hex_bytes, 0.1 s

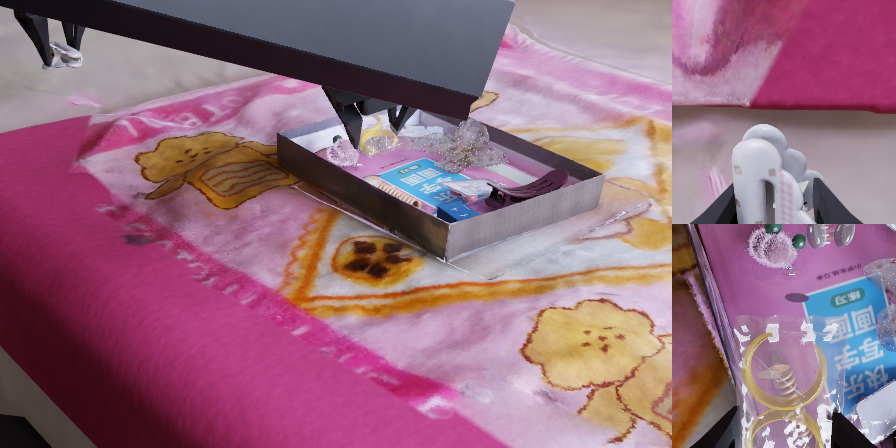R 41 393 1007, 4 91 41, 93 -19 33, 45. L -378 402 1319, 6 100 -6, -78 1 -62, 37. Camera 491, 0 45 89, 100 0 0

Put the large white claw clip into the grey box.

83E88D8587998468759A88BA7757D484B815797AEB
